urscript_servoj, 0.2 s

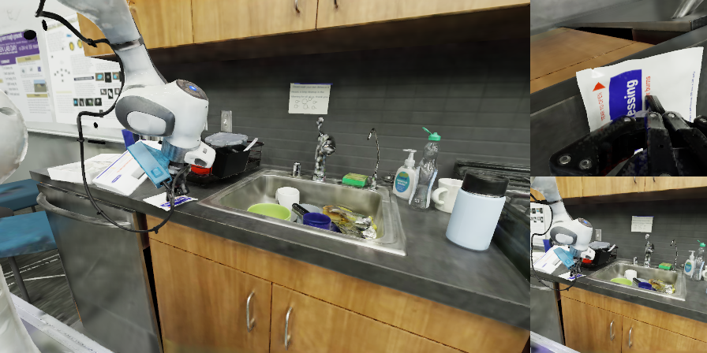R joints 15 0 -5 -151 66 153 -31, 442 112 17, 17 45 -88, 30 83 48, 0. Camera -49 -367 280, 90 32 -29, 34 -94 2
servoj([0.2541, -0.0028, -0.0950, -2.6352, 1.1480, 2.6657, -0.5394])
rq_move(255)

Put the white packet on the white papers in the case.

servoj([0.2512, -0.0147, -0.0986, -2.6620, 1.1191, 2.6672, -0.5376])
rq_move(254)
